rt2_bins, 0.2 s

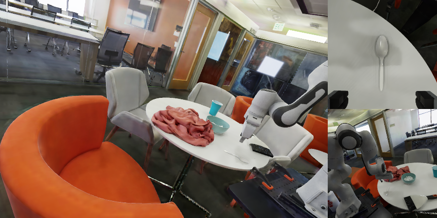R 394 -18 125, 0 0 -100, -54 84 0, 77. Camera -51 918 493, 73 -58 -36, -49 -82 31

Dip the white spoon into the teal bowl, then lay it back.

0 127 127 127 128 128 128 1
